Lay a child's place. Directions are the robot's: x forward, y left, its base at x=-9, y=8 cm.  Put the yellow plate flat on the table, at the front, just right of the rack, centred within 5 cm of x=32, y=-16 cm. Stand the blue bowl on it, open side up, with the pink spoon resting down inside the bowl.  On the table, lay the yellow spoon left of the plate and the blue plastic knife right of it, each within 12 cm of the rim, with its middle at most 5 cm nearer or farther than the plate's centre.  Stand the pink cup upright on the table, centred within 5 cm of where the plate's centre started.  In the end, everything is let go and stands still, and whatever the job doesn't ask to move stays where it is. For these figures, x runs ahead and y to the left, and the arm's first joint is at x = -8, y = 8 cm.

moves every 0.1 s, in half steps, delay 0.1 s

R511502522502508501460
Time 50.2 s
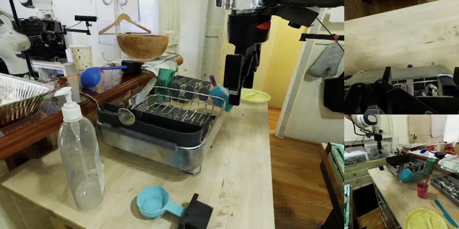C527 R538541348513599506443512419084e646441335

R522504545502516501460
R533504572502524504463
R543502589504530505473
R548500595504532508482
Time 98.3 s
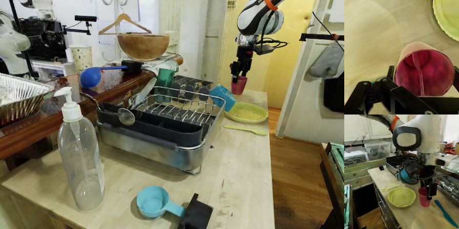C527 R587571481499600502427500432075e628454380

R580508553497530498490
R579508558497530498490
R577508561497530498490
R570514561495530497490
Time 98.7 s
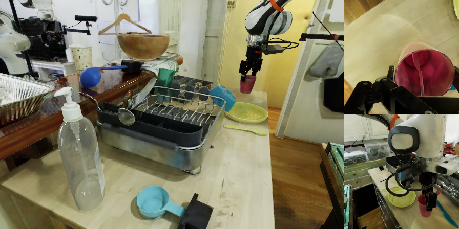C527 R600572487499600502417500445075e631455382

R560520557495526497490
R551522550495522497490
R536522542495516497490
R522526532495510497490
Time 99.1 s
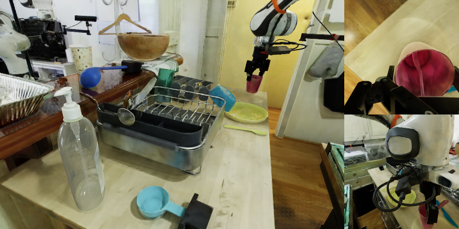C527 R611573493499600502410500456075e632457385

R509528526497506498490
R504530522
R502528521
R503526524
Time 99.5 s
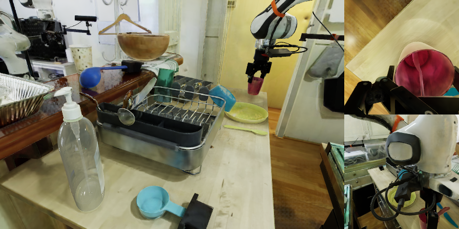C527 R613576494499600500408499460075e632458388

R502526526
R500526524
R500526524
R498520523
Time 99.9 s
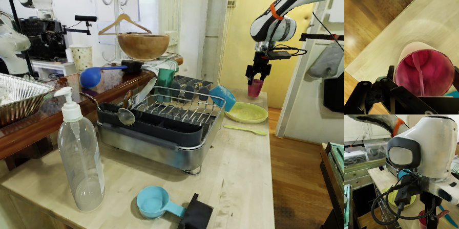C527 R614579494499600500408499460075e632459389

R498516523
R498510523
R497508522
R497506522
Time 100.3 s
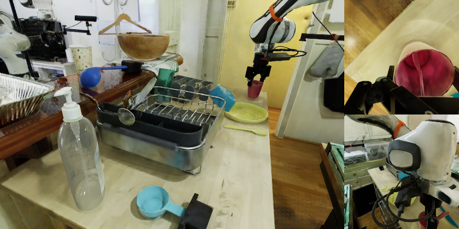C527 R614581494499600500408499461075e631460390

R497508522
R497508522
R497508522
R497508522
R497508522
R499508519
R500506514
R501504508
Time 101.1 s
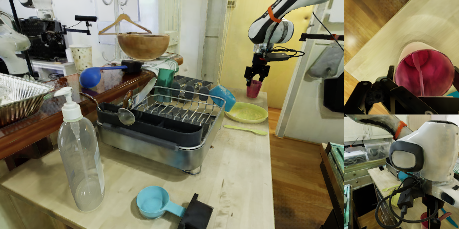C527 R613581496499600501408500461075e631461391

hold
hold
R504500498
R504500498
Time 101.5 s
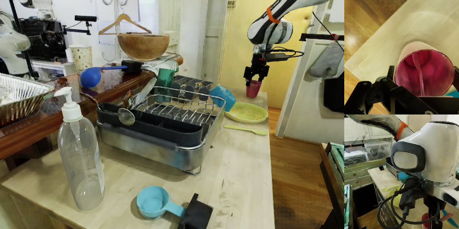C527 R613582497500600501408500461075e630462391

R502500497
R501500496
R501498496498498499514
R501498496498498499510
R501482496498500499510
